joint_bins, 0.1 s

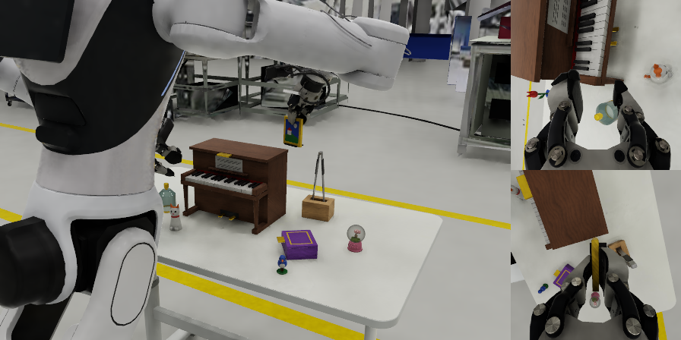R joints -9 -41 15 -90 -11 -35 63, 477 -151 290, 13 48 -87, 96 -27 0, 8. L joints 69 -22 -26 -121 90 -1 -13, 312 129 159, 52 -62 -59, -81 -15 -57, 39. Camera -658 -730 565, 81 50 -31, 52 -85 0

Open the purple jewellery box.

126 133 128 129 126 123 124 0 129 122 133 128 141 129 125 83
